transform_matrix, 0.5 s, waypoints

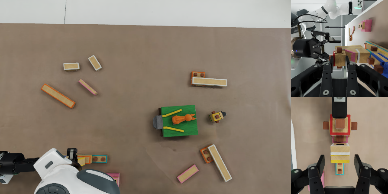R 306 248 147, -1 24 -97, 100 -1 -1, 59. L 307 332 143, -3 -100 0, 0 0 -100, 31. Camera 452 1 864, 15 -2 -99, 0 -100 2
right matrix: 0.014 1.000 -0.006 0.306 0.970 -0.012 0.241 0.248 0.241 -0.009 -0.970 0.147; gripper: 0.059
left matrix: -1.000 0.003 -0.028 0.307 0.028 -0.003 -1.000 0.332 -0.003 -1.000 0.003 0.143; gripper: 0.031

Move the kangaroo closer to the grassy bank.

right matrix: 0.020 1.000 0.011 0.307 0.968 -0.022 0.249 0.253 0.249 0.005 -0.968 0.145; gripper: 0.058
left matrix: -1.000 0.005 -0.025 0.307 0.025 -0.002 -1.000 0.332 -0.005 -1.000 0.002 0.143; gripper: 0.000
